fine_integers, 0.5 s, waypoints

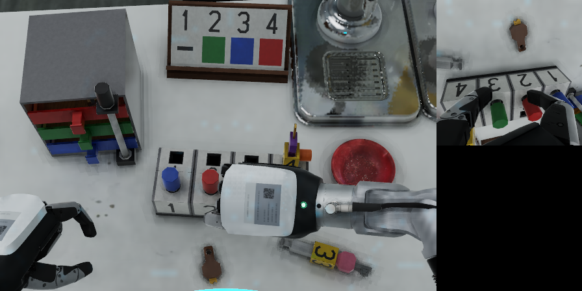R 267 -10 106, 25 20 -95, 5 97 22, 42, tips 11 104 171, 8 167 178, -1 112 105, -22 117 102, -41 128 102. L 217 189 132, 3 -70 -72, 99 -6 9, 33, tips 13 109 163, 20 164 177, 17 111 102, 38 117 97, 57 126 93. Camera -18 -4 843, 48 3 -88, 2 -100 -3
26729,-999,10645,1099,28734,3159,4153,1146,10429,17074,798,16683,17787,-124,11210,10452,-2193,11704,10178,-4110,12756,10216,21717,18866,13243,18293,16655,-6439,3298,1337,10896,16330,1978,16398,17658,1700,11149,10165,3781,11716,9677,5703,12562,9349

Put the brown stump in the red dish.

26373,932,7492,-2703,28721,90,4804,1146,10444,17070,795,16649,17782,-124,11210,10452,-2191,11705,10173,-4110,12756,10213,21727,18854,13253,18291,16642,-6446,4058,1335,10971,16305,1978,16393,17657,1699,11149,10165,3780,11717,9676,5701,12563,9346
